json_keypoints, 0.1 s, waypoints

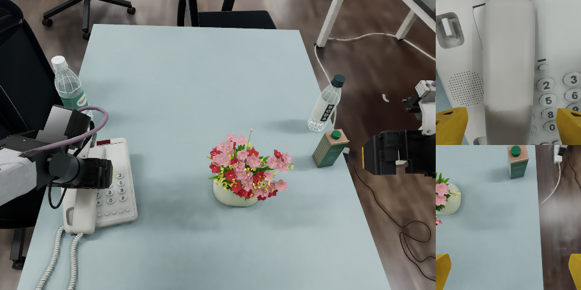R 275 -362 323, 47 -2 -88, -4 -100 0, 94. L 385 219 102, 43 1 -91, -2 -100 -2, 68. Camera 5 -8 737, 59 -10 -81, -6 -100 7
{"right": {"points": [218.6, -359.3, 428.9, 277.4, -304.6, 323.1, 272.7, -418.5, 323.0]}, "left": {"points": [334.3, 217.9, 210.4, 384.4, 175.2, 101.0, 386.2, 262.7, 102.7]}}

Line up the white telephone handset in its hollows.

{"right": {"points": [218.6, -359.3, 429.1, 277.5, -304.5, 323.3, 272.8, -418.4, 323.2]}, "left": {"points": [338.4, 220.2, 196.0, 386.2, 174.7, 86.4, 389.5, 262.9, 86.8]}}
